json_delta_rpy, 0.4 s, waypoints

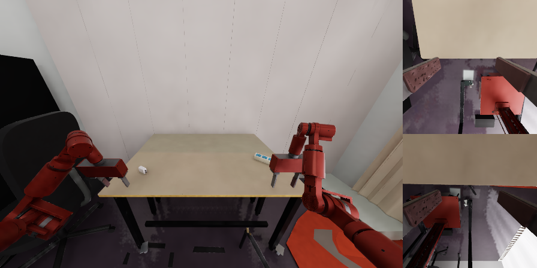R 513 -416 80, -5 0 -100, 1 -100 0, 94. L 512 424 87, 21 0 -98, 0 -100 0, 94. Base. Camera 99 -2 554, 91 0 -42, 0 -100 0

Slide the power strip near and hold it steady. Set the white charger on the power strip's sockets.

{"right": {"position": {"x": 0.1, "y": -0.1, "z": 0.0}, "rotation": {"roll": 0.0, "pitch": 0.1, "yaw": 0.0}}, "left": {"position": {"x": 0.1, "y": -0.2, "z": 0.2}, "rotation": {"roll": 0.0, "pitch": -0.1, "yaw": -0.1}, "grip": 0.99}, "base": {"forward": 19.6, "left": -5.8, "turn_left": 0.9}}
